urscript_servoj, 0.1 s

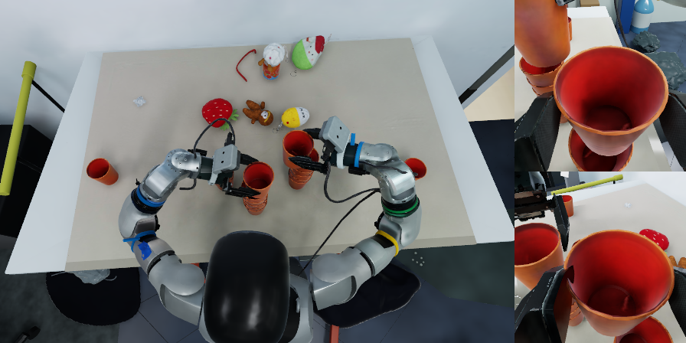R joints -65 -69 0 -11 72 70 47, 287 -114 299, 43 83 -35, 89 -45 0, 67. L joints -65 60 -16 -19 -63 56 -54, 233 -16 262, -13 -92 -37, -99 13 2, 65. Camera 2 1 872, 38 -3 -93, -9 -100 0
servoj([-1.1333, -1.2086, -0.0027, -0.1900, 1.2559, 1.2284, 0.8152]) # right
rq_move(48) # right
servoj([-1.1298, 1.0475, -0.2880, -0.3401, -1.0958, 0.9728, -0.9457]) # left
rq_move(53) # left

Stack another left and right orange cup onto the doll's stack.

rq_move(83) # right
servoj([-1.1193, 1.0754, -0.2699, -0.3375, -1.0697, 0.9312, -0.9770]) # left
rq_move(85) # left
